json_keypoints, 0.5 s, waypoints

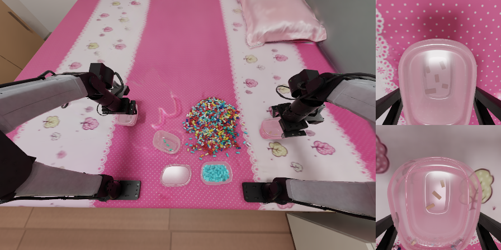R 259 -382 88, -3 -23 -97, -100 -7 4, 93. L 337 317 60, 19 0 -98, -2 -100 -1, 86. Camera 54 14 552, 40 1 -92, 1 -100 0
{"right": {"points": [261.9, -355.0, 204.6, 315.0, -378.2, 85.3, 202.3, -386.0, 90.3]}, "left": {"points": [314.3, 317.0, 177.4, 335.9, 264.4, 59.2, 337.8, 370.3, 59.9]}}

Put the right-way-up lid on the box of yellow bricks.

{"right": {"points": [261.9, -354.9, 204.7, 312.6, -378.2, 85.5, 204.7, -385.5, 90.2]}, "left": {"points": [325.3, 316.3, 160.0, 321.2, 265.8, 40.0, 323.1, 367.2, 40.1]}}
